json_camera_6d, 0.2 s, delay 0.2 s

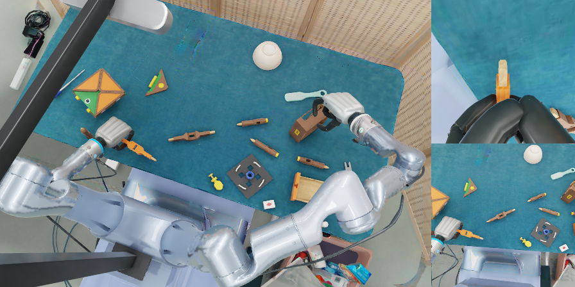R 294 -68 999, -61 36 70, -21 -93 30, 24, tips -20 91 116, -41 110 144, -39 76 93, -50 75 74, -64 75 60. L -314 -2 1227, 32 45 83, 54 -81 23, 11, tips 9 97 114, 33 105 145, 30 72 85, 43 79 70, 57 75 56. Camera 1224, 0 -30 -95
{"right": {"position": [0.294, -0.068, 0.999], "rotation": [-0.762, -0.040, -0.646, -0.207, -0.931, 0.301], "gripper": 0.024, "thumb": [-0.020, 0.091, 0.116], "index": [-0.041, 0.110, 0.144], "middle": [-0.039, 0.076, 0.093], "ring": [-0.050, 0.075, 0.074], "little": [-0.064, 0.075, 0.060]}, "left": {"position": [-0.314, -0.002, 1.227], "rotation": [-0.782, -0.372, 0.500, 0.535, -0.812, 0.234], "gripper": 0.011, "thumb": [0.009, 0.097, 0.114], "index": [0.033, 0.105, 0.145], "middle": [0.030, 0.072, 0.085], "ring": [0.043, 0.079, 0.070], "little": [0.057, 0.075, 0.056]}}

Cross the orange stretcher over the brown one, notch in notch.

{"right": {"position": [0.294, -0.068, 0.999], "rotation": [-0.762, -0.040, -0.646, -0.207, -0.931, 0.302], "gripper": 0.029, "thumb": [-0.020, 0.091, 0.116], "index": [-0.041, 0.110, 0.144], "middle": [-0.039, 0.076, 0.093], "ring": [-0.050, 0.075, 0.074], "little": [-0.064, 0.075, 0.060]}, "left": {"position": [-0.258, -0.031, 1.201], "rotation": [-0.597, -0.535, 0.598, 0.729, -0.673, 0.125], "gripper": 0.000, "thumb": [0.009, 0.097, 0.114], "index": [0.033, 0.105, 0.145], "middle": [0.030, 0.072, 0.085], "ring": [0.043, 0.079, 0.070], "little": [0.057, 0.075, 0.056]}}
